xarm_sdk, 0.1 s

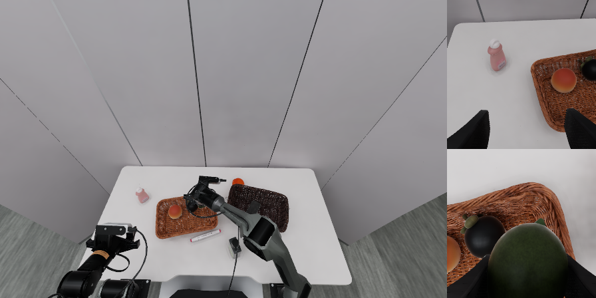R 352 47 158, 33 4 -94, -4 -100 -6, 54. L 170 308 281, 79 1 -62, 0 -100 -2, 64. Camera -64 -50 1000, 66 0 -75, 1 -100 1
right.set_servo_cartesian([351.5, 46.7, 158.2, -176.5, -18.9, -3.5])
right.set_gripper_position(459)
left.set_servo_cartesian([169.8, 307.9, 281.4, -178.4, -51.7, -1.3])
left.set_gripper_position(549)

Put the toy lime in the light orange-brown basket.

right.set_servo_cartesian([325.6, 80.1, 142.9, -178.1, -18.0, -1.5])
right.set_gripper_position(116)
left.set_servo_cartesian([169.7, 307.6, 281.2, -178.3, -51.7, -1.4])
left.set_gripper_position(550)
